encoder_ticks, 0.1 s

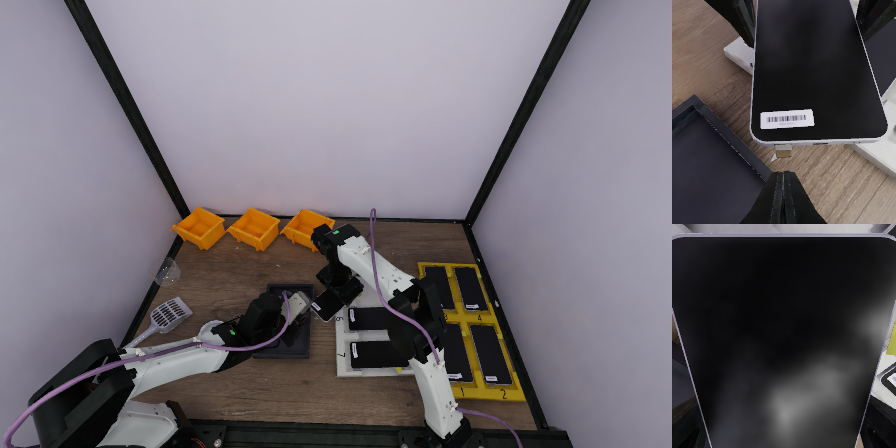R joints 35 126 115 -79 0 79, 347 -57 103, -1 -1 -100, -70 -71 1, 76. L joints -44 83 34 13 3 1, 281 37 99, 56 -58 -59, -72 -69 0, 0. Camera -83 -48 859, 69 0 -73, 2 -100 1
2451,3485,3359,1152,2046,2952,76,1553,2988,2440,2190,2081,2060,0

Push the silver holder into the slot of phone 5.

2451,3485,3359,1152,2046,2952,35,1556,3001,2439,2212,2083,2061,0
